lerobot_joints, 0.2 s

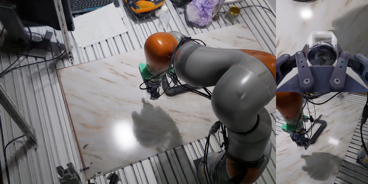R joints 38 26 -18 -101 10 55 109, 452 200 113, 0 0 -100, -100 4 0, 60. Camera -84 563 1339, 40 -22 -89, -32 -94 9
{"j1.pos": 38.5, "j2.pos": 26.2, "j3.pos": -18.4, "j4.pos": -100.6, "j5.pos": 9.7, "j6.pos": 54.9, "j7.pos": 109.4, "grip.pos": 68}

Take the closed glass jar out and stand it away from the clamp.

{"j1.pos": 46.0, "j2.pos": 25.5, "j3.pos": -16.7, "j4.pos": -101.9, "j5.pos": 8.8, "j6.pos": 54.0, "j7.pos": 117.6, "grip.pos": 23}
